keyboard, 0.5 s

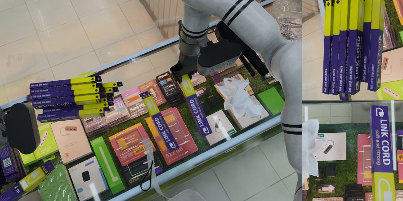R 96 640 363, 1 100 -3, -90 0 -43, 28. L -338 649 224, -7 87 49, 15 49 -86, 30. Camera 743, 0 91 41, 100 0 0

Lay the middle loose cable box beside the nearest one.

R> d1 x28 L> f4 w3 e3 j1 x1
